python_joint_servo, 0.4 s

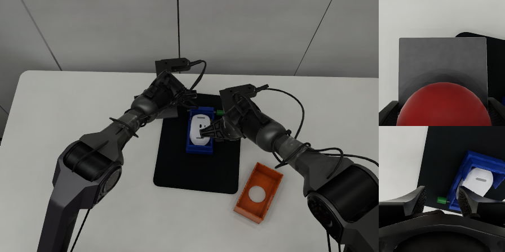R joints 33 114 -79 -13 46 30, 382 -90 112, 30 1 -95, -19 98 -5, 45. L joints -32 135 -109 21 54 -49, 486 86 96, 39 11 -91, 15 -99 -5, 62. Camera -11 13 952, 44 0 -90, 1 -100 0
right.servo_j([0.585, 1.993, -1.385, -0.220, 0.801, 0.528])
right.gripper.move(0.045)
left.servo_j([-0.565, 2.348, -1.908, 0.367, 0.949, -0.864])
left.gripper.move(0.062)

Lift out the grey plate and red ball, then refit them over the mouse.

right.servo_j([0.376, 1.824, -1.176, 0.037, 0.747, -0.152])
right.gripper.move(0.044)
left.servo_j([-0.768, 2.417, -2.026, 0.364, 1.084, -0.849])
left.gripper.move(0.047)
